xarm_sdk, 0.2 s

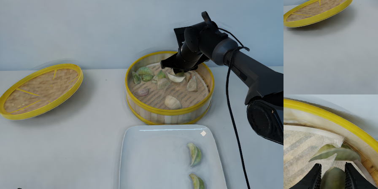R 595 -100 40, 48 10 -87, 19 -98 0, 24. L 171 288 133, 93 -3 -37, -7 -99 -8, 99. Camera 15 8 533, 69 2 -72, -1 -100 -4
right.set_servo_cartesian([595.4, -100.2, 39.6, -179.7, -29.6, 10.8])
right.set_gripper_position(202)
left.set_servo_cartesian([171.4, 288.1, 133.4, -167.6, -67.4, -15.2])
left.set_gripper_position(850)

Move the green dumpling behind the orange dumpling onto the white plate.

right.set_servo_cartesian([593.9, -101.3, 41.4, -180.2, -29.0, 11.1])
right.set_gripper_position(138)
left.set_servo_cartesian([171.5, 288.1, 133.4, -167.7, -67.4, -15.2])
